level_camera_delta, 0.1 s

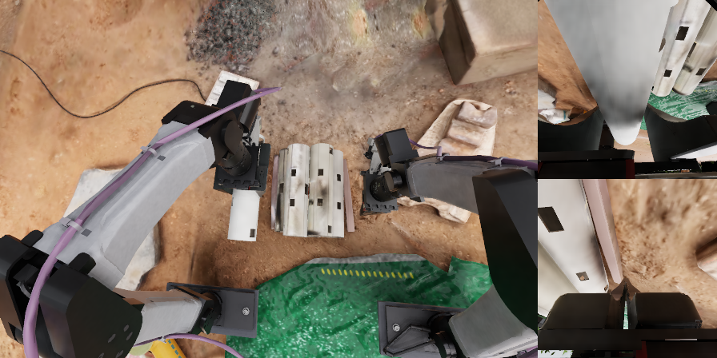R 116 695 83, -31 95 0, 95 31 -6, 0. L -153 540 116, -3 100 -1, 100 3 -9, 59. Camera 742, -18 95 24, 98 19 0

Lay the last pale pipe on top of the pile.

R501500501501500499500 L578488517504492499480
